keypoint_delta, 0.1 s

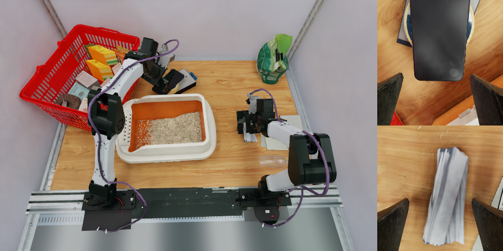R 291 915 499, -12 81 58, 99 4 15, 88. L -119 824 674, 31 86 41, 79 1 -61, 88. Camera 934, 2 87 49, 100 -2 0

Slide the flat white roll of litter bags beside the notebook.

R498500493498502498507502496 L500500500500500500500500500
